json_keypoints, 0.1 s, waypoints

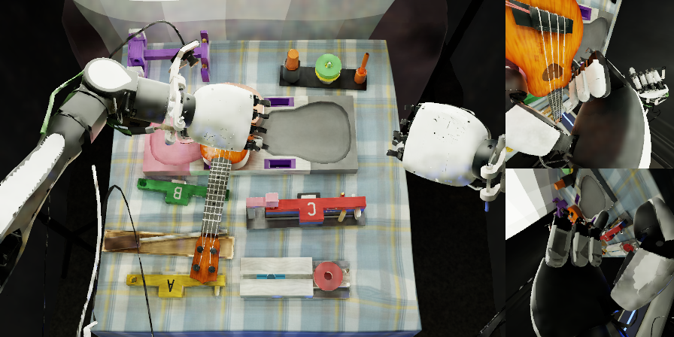R 434 -246 152, 0 0 -100, -50 -87 0, 43, tips 41 109 71, 45 44 84, 26 79 3, 39 82 -12, 57 74 -22. L 513 61 49, 0 -3 -100, -12 -99 3, 73, tips 19 -122 83, 21 -26 91, 19 -76 14, 35 -76 4, 52 -75 -7. Camera 151 -9 869, 34 3 -94, 1 -100 -3
{"right": {"points": [433.9, -245.4, 272.1, 449.7, -218.6, 152.0, 418.4, -272.8, 152.2], "thumb": [40.5, 108.6, 71.3], "index": [44.7, 44.4, 83.7], "middle": [25.8, 79.3, 3.4], "ring": [39.1, 81.9, -12.1], "little": [56.7, 73.7, -21.6]}, "left": {"points": [513.9, 63.6, 169.3, 507.9, 14.2, 50.5, 518.7, 106.8, 48.1], "thumb": [18.9, -122.3, 83.0], "index": [20.9, -25.8, 90.6], "middle": [18.7, -76.0, 14.2], "ring": [35.1, -75.6, 3.7], "little": [51.8, -74.8, -7.0]}}

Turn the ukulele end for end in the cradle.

{"right": {"points": [434.9, -246.0, 271.8, 451.5, -216.8, 151.6, 417.3, -276.5, 152.0], "thumb": [40.6, 107.8, 71.2]}, "left": {"points": [514.6, 63.8, 169.2, 507.1, 5.7, 50.9, 519.6, 115.3, 47.7], "thumb": [17.9, -126.3, 82.8], "index": [20.2, -22.3, 90.9]}}
